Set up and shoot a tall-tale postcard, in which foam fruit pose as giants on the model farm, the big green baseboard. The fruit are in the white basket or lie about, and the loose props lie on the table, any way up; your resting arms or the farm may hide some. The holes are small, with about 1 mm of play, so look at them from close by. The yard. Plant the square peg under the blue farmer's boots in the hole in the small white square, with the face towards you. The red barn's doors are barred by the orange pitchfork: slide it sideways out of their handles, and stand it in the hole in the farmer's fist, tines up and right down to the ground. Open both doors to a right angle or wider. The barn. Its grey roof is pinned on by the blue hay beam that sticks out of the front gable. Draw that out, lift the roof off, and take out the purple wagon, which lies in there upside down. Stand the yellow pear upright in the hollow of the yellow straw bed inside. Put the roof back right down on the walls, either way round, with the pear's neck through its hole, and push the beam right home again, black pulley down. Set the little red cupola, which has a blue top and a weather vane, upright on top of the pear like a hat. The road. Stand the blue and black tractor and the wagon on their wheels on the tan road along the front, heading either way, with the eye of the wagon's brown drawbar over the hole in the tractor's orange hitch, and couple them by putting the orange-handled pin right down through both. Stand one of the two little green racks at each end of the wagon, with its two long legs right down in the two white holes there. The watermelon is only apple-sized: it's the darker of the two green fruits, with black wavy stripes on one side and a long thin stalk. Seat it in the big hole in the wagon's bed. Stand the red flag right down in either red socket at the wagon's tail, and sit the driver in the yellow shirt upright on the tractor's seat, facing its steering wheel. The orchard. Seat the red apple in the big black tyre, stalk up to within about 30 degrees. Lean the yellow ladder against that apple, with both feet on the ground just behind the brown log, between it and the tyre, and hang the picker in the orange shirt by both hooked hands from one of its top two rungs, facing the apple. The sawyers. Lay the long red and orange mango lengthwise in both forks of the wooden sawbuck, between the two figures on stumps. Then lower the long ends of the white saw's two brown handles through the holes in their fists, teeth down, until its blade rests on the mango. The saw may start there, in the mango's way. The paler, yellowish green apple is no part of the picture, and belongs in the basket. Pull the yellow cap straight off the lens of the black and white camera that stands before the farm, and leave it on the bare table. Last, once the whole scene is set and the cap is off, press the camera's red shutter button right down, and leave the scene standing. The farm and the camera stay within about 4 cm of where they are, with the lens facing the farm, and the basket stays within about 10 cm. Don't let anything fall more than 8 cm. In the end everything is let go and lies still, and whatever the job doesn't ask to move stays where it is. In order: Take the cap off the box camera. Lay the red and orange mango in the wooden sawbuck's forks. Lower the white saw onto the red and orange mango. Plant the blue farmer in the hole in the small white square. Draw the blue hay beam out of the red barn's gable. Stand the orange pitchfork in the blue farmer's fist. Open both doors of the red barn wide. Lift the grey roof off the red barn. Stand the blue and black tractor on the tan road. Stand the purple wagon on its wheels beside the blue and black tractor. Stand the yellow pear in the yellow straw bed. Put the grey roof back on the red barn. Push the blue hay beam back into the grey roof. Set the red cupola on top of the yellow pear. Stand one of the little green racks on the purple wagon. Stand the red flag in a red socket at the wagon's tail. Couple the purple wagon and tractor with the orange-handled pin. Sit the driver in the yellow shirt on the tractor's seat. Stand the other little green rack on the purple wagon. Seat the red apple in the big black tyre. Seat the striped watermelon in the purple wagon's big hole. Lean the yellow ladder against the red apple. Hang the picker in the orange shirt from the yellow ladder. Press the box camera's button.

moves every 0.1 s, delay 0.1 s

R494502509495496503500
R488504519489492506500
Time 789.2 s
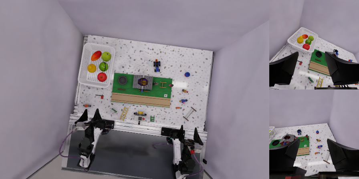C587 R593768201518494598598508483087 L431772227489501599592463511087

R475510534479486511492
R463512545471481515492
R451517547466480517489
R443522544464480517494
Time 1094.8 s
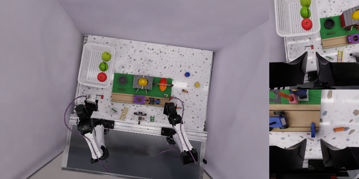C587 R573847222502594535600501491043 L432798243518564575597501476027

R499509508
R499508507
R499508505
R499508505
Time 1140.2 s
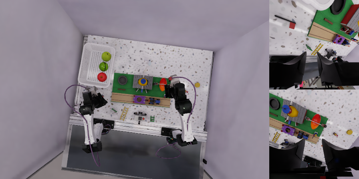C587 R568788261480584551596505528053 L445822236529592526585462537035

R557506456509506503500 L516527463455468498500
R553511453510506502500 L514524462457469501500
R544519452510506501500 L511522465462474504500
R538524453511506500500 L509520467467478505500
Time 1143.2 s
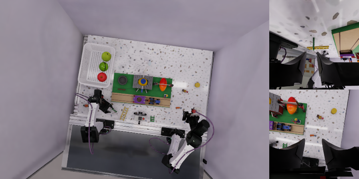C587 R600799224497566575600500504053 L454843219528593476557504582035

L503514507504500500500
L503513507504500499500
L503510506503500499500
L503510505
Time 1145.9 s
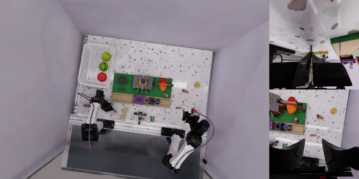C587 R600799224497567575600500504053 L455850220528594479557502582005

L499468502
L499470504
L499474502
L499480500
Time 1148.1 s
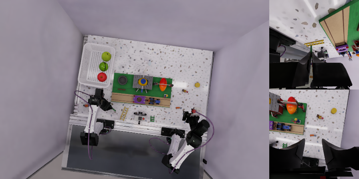C587 R600799224497566575600500504053 L456830226521597489565494576005

L503447521530526522497
L507471524530525524497
L510489533531524526497
L519508545534524526497
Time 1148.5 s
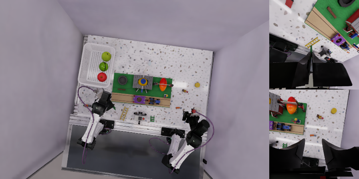C587 R600799224497566575600500504053 L460813231505599516586487550005

L527517558538523525497
L542521559543522521496
L553523554546521519496
L566514541550519512496
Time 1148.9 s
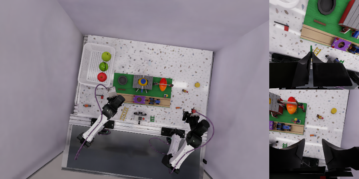C587 R600799224497566575600500504053 L469818240494589544598497519005

L574504532553517506496
L569495519551512500496
L562489509548508495496
L545488504539503492496
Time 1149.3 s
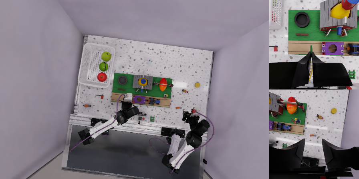C587 R600799224497566575600500504053 L490824243503565576600505492005

L533489502532499491496
L518496506523496492496
L508505508516495494496
L501509508511495495496
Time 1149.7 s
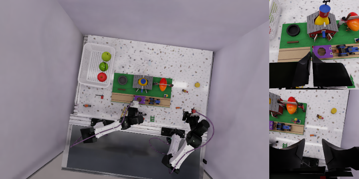C587 R600799224497566575600500504053 L501824241511544589599503486005

L500509507508495496496
L500505505507496497496
L500502505507496497496
L498502504506496498496
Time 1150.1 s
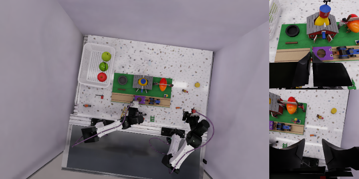C587 R600799224497566575600500504053 L501826242511541590599502487005

L498502503506496498496
L497502503505497499496
L497502503505497499496
L498502502505497499496
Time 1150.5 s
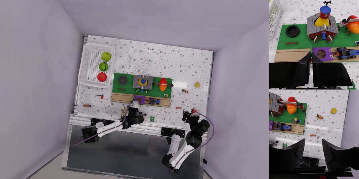C587 R600799224497566575600500504053 L501826243510540591599501488005

L500500502504498499496
L501498501502499498496
L501498501
hold
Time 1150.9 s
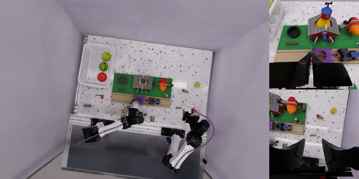C587 R600799224497566575600500504053 L501827243509536593600501490005

hold
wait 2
L499505499
L499509499
L499511498
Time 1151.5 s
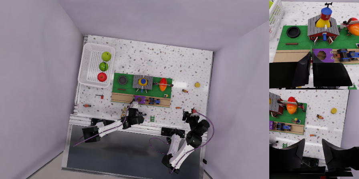C587 R600799224497566575600500504053 L501827243509536593600501490005

L501509499499500500496
L502509499
L503510498
L503511498
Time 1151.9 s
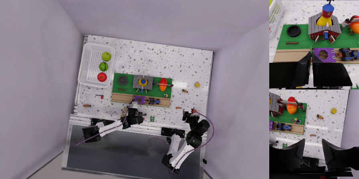C587 R600799224497566575600500504053 L500829243508536593600502490005

L502510498
L503508499
L503507499
L504506499
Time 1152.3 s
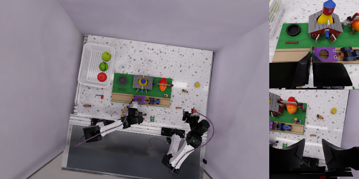C587 R600799224497566575600500504053 L500831243508536593600502491005

L503505499
L503504499
L503504499
L502504498
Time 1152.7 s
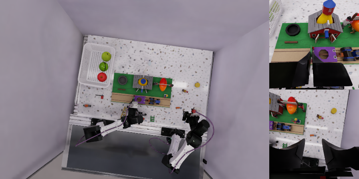C587 R600799224497566575600500504053 L500832243508536593600502491005

L502504498
L502502499
hold
hold
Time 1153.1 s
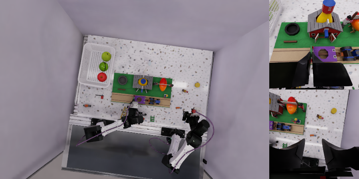C587 R600799224497566575600500504053 L500833243508537593600501491005

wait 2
L500502500
L500503499501499500496
L500504499
L500505499
L499503500
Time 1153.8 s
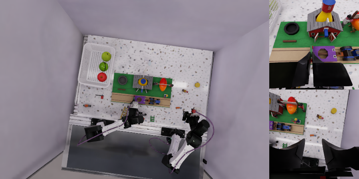C587 R600799224497566575600500504053 L501834242508537593600501491005

hold
hold
L499498501
hold
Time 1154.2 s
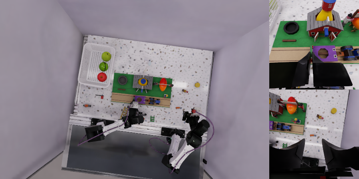C587 R600799224497566575600500504053 L501834242508537593600501491005

hold
hold
hold
hold
hold
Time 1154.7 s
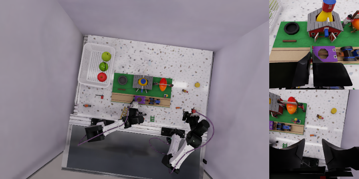C587 R600799224497566575600500504053 L501834243508536593600501491005

L499500500501500500523
L500500500501500500523
L500500500500500500520
hold
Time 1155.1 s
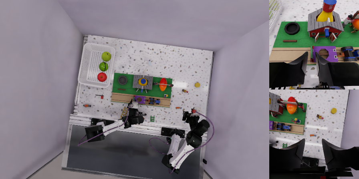C587 R600799224497566575600500504053 L500834243507535593600501492026

hold
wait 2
L503493495
L505487491499501498500
L503482484499501499500
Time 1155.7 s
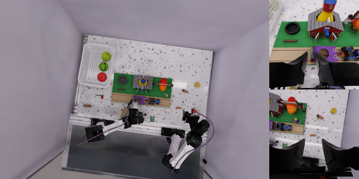C587 R600799224497566575600500504053 L500834242507536593600502491027

L501476480
L497476483
L494480488500498499500
L492485493500497500500
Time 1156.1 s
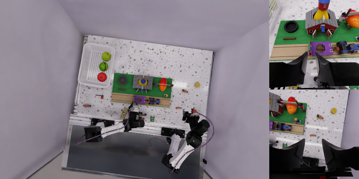C587 R600799224497566575600500504053 L502831236510537592599501489027

L493488495
L496486495
L498485495
L499485497
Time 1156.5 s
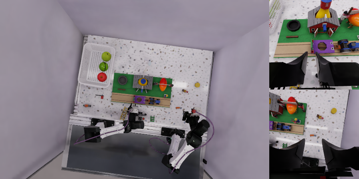C587 R600799224497566575600500504053 L500830234508538592599503490027

L500486499501498498500
L500487500501499498500
L501487501502499498500
L501488501502499498500
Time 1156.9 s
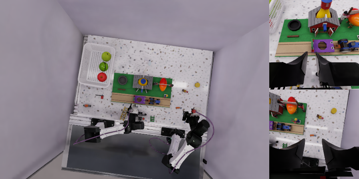C587 R600799224497566575600500504053 L499829233508538592599504490027

L501488501502499497500
L501489501501499497500
L501492501
L500496500
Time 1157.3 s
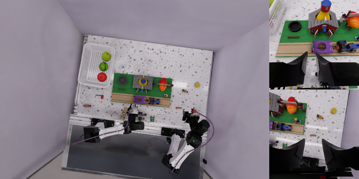C587 R600799224497566575600500504053 L500827233508537593600502491027

hold
L499502500
L500502500
L500502500
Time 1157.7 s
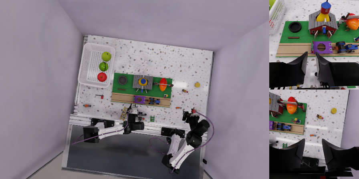C587 R600799224497566575600500504053 L500826233508537593600501492027

L500502500
L500502500
L500502500
L500502500
hold
L500502500
L495491508498496501508
L490481517495492501508
L474467530491485500506
L460459539486479499500
L441474541481474499500
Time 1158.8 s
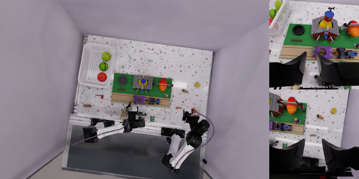C587 R600799224497566575600500504053 L497818240499539592600500501035

L430490539477470498500
L421511530473468496500
L419521522471466493500
L422523511471465488500
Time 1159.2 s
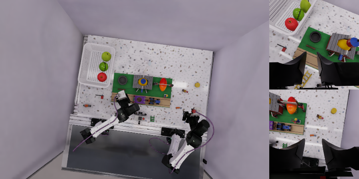C587 R600799224497566575600500504053 L475812255470553579593498537035

L427521504473464484500
L432518494475463481500
L437516487477462479500
L443519480479461477500
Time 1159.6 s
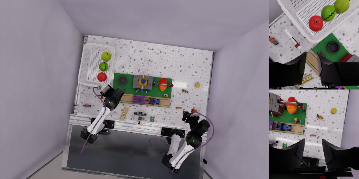C587 R600799224497566575600500504053 L449816260450572548569499573035

L448522476481461476500
L458538474484463476500
L467550475487466477500
L481555477490474480500
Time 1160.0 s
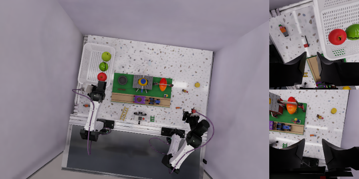C587 R600799224497566575600500504053 L429821255451586516532500595035

L490556480492480482500
L501544491497488487500
L505535498500493490500
L507526500500497493500
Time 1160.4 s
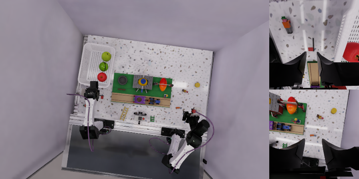C587 R600799224497566575600500504053 L423835249460592500512506599035

L507522500500498494500
L506516498499498494500
L506513496499498495500
L506510495498498495500
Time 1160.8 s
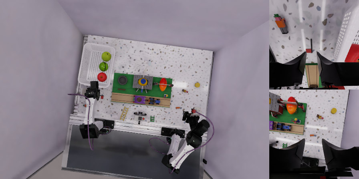C587 R600799224497566575600500504053 L423839251462592502512503599035

L505510493497499495500
L505509493497499495500
L505509492497499495500
L505508493497499496500
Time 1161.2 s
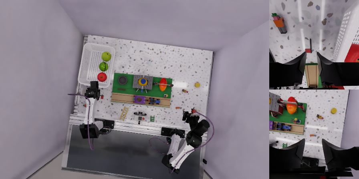C587 R600799224497566575600500504053 L424839251463593502511503599035

L503505495498499497500
L502502498
hold
hold
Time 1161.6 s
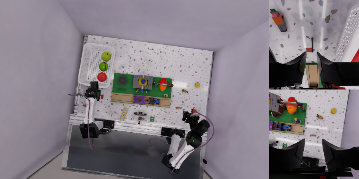C587 R600799224497566575600500504053 L425841249466594500511504599035

hold
L499508499500500500500
L498516500500500498500
L498523500
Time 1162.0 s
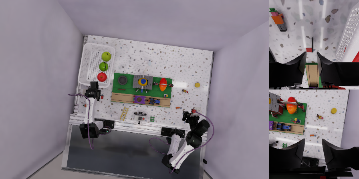C587 R600799224497566575600500504053 L425842249466594499510505599035

L498522503
L500517506
L500513508
L500511507
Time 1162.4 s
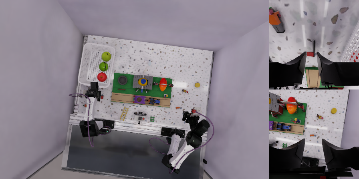C587 R600799224497566575600500504053 L425849248468595497508506599035

L500510506
L500507504
L500506504
L500507504
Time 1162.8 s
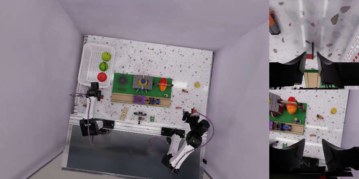C587 R600799224497566575600500504053 L424852249468595498508505600035

L500507503
L500508502
L500504502
L500502502
